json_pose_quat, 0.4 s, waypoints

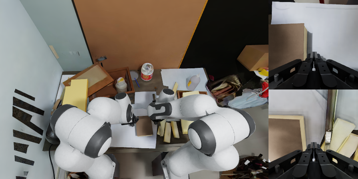R 267 -144 72, -25 12 -96, 4 -99 -14, 1. L 258 33 68, -23 -20 -95, -4 98 -20, 2. Camera -95 49 1165, 51 -3 -86, -4 -100 1
{"right": {"position": [0.267, -0.144, 0.072], "rotation": [0.066, -0.989, -0.028, 0.126], "gripper": 0.001}, "left": {"position": [0.258, 0.033, 0.068], "rotation": [0.119, 0.009, -0.988, 0.102], "gripper": 0.002}}

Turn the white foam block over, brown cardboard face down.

{"right": {"position": [0.269, -0.130, 0.053], "rotation": [0.070, -0.989, -0.028, 0.125], "gripper": 0.000}, "left": {"position": [0.260, 0.019, 0.052], "rotation": [0.118, 0.009, -0.987, 0.107], "gripper": 0.000}}
